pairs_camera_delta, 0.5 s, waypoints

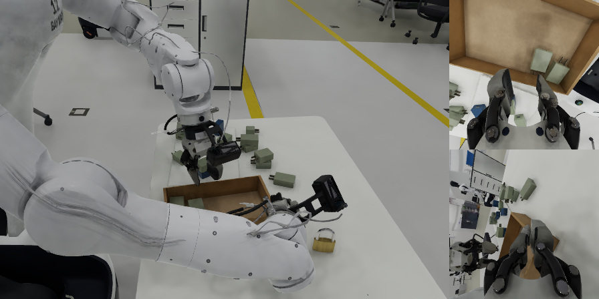R 133 122 789, 18 -18 97, 44 90 8, 0. L -46 72 850, 14 93 35, -86 29 -42, 44. Camera 612, 0 -83 -55

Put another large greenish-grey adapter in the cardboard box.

R: position x=-5 y=+8 z=+3 rotation rx=-0.9 ry=-0.7 rz=+0.7 | L: position x=+73 y=-47 z=+61 rotation rx=+1.8 ry=-37.4 rz=-21.7 grip=+11
